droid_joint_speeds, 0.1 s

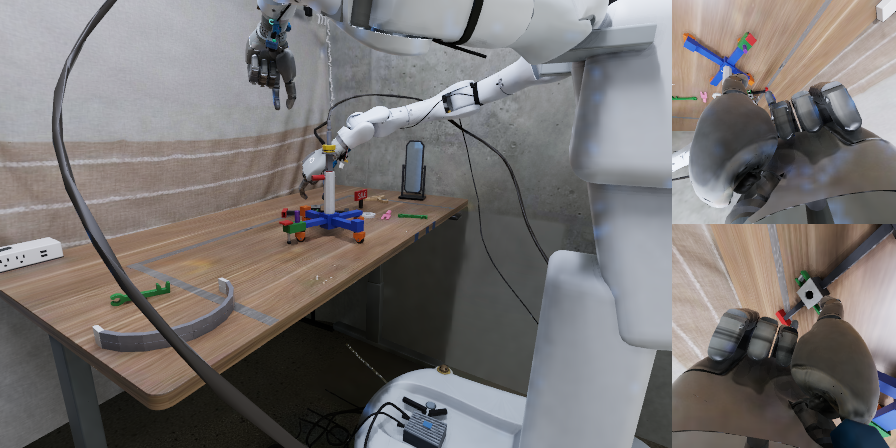R joints 14 -37 -86 -75 -46 5 29, 708 -129 80, 27 -43 -86, -85 -52 -1, 50, tips -55 -132 235, -51 -192 235, -20 -142 134, 1 -143 131, 21 -149 123. L joints -5 72 42 -110 2 -4 -54, 565 207 366, 0 0 -100, 96 -27 0, 34, tips -67 144 219, -67 189 220, -32 149 122, -11 151 120, 9 157 112. Camera -16 916 329, 50 -82 -27, -85 -52 0

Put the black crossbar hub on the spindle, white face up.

[-0.07, 0.07, -0.06, 0.29, -0.07, 0.07, -0.26, 0.45, 0.000, 0.000, 0.000, 0.000, 0.000, 0.000, 0.000, 0.000, 0.000, 0.000, 0.000, 0.000, 0.000, 0.000, 0.000, 0.00, 0.00, 0.00, 0.00, 0.00, 0.00, 0.00, 0.65, 0.000, 0.000, 0.000, 0.000, 0.000, 0.000, 0.000, 0.000, 0.000, 0.000, 0.000, 0.000, 0.000, 0.000, 0.000]
